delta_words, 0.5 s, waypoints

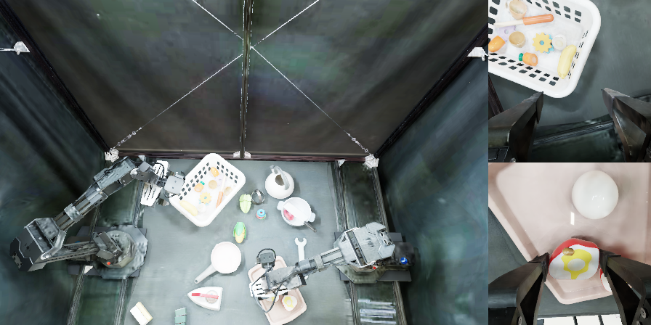R 134 1222 75, 9 99 -8, 98 -8 16, 49. L -230 1000 380, 34 94 0, -26 9 -96, 62. Camera 1247, 2 89 45, 100 -3 0

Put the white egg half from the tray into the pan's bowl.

R up 3 away 1 open 12 L right 0 tipaway 0
